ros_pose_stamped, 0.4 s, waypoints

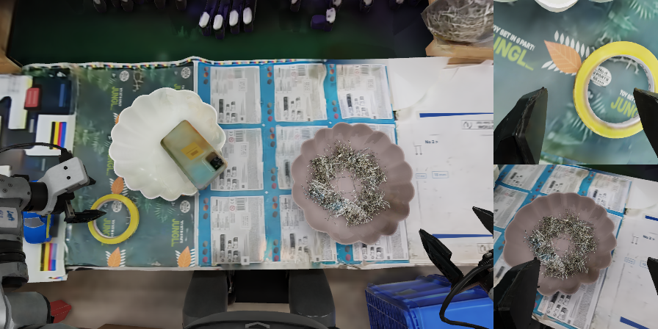R 169 -276 204, 74 33 -58, 38 -92 -5, 80. L 221 315 43, 8 -49 -87, -87 -47 18, 67. Camera 152 0 697, 20 3 -98, 1 -100 -3
right_pose: {position: {x: 0.1692, y: -0.2760, z: 0.2041}, orientation: {x: -0.875, y: -0.163, z: -0.443, w: 0.109}}
right_gripper: {position: 0.0798}
left_pose: {position: {x: 0.2206, y: 0.3147, z: 0.0433}, orientation: {x: 0.840, y: -0.477, z: 0.163, w: 0.199}}
left_gripper: {position: 0.0668}

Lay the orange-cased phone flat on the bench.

left_pose: {position: {x: 0.3063, y: 0.2721, z: 0.1303}, orientation: {x: 0.831, y: -0.513, z: 0.192, w: 0.096}}
left_gripper: {position: 0.0795}
